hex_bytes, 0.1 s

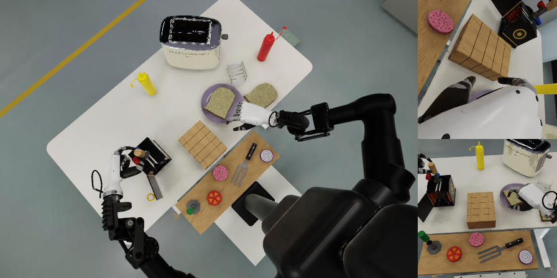R 85 815 199, -73 60 -32, -68 -61 40, 35, tips -21 113 186, -22 168 203, -34 117 152, -55 123 145, -76 129 139. L -251 740 80, 63 46 63, -71 0 71, 42, tips 20 126 171, 22 202 183, 30 145 130, 52 150 125, 74 154 119. Camera 953, 0 98 18, 100 0 0

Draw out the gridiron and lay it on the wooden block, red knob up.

800800800800800800AB58008008008008008008008008008008008008008008007FD7FC81A8008008007FD800800800800800800800800800800800800800800800
